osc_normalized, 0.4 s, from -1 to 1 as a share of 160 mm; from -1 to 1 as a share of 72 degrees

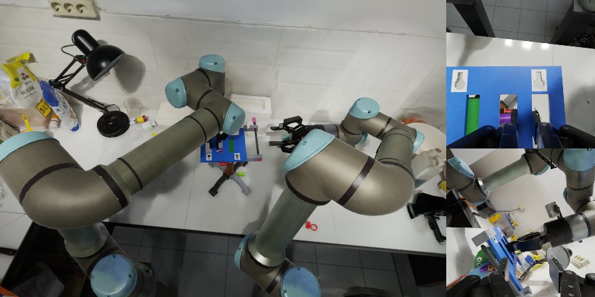R 467 -193 314, -10 99 1, 51 4 86, 53. L 447 13 266, -25 -2 -97, -8 100 0, 19. Camera -96 -38 1053, 56 2 -83, 6 -100 2

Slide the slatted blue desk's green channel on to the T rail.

[0.000, 0.000, 0.000, 0.000, 0.000, 0.000, -0.19, -0.018, -0.002, 0.003, 0.000, 0.000, 0.000, 0.99]
